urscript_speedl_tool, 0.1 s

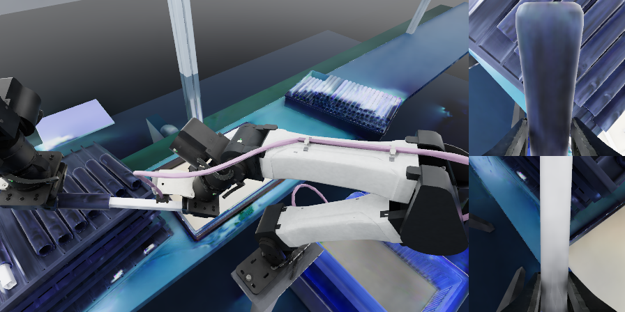R -99 487 303, -51 85 9, -6 -14 99, 17. L -346 417 275, -17 97 16, -7 -17 98, 31. Camera 755, 1 73 68, 100 -1 0

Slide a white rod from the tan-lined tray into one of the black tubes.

speedl(in_tool([0.120, -0.006, 0.039, 0.03, -0.01, 0.01]), a=5) # right
rq_move(255) # right
speedl(in_tool([0.002, -0.005, -0.005, -0.01, 0.11, -0.04]), a=5) # left
rq_move(255) # left
